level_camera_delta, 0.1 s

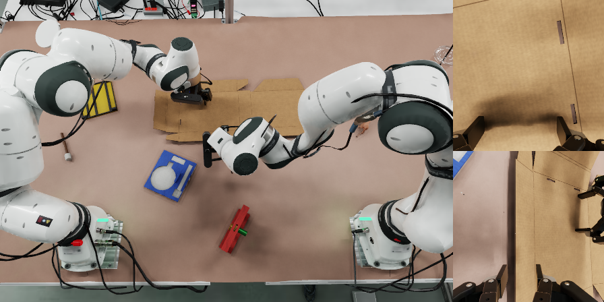R -34 986 413, -24 80 55, -3 -57 82, 40. L -151 1039 613, 0 100 -2, -99 0 15, 89. Camera 1037, -1 94 34, 100 1 0

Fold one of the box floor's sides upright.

R500500500500500500501 L499507503501497500500
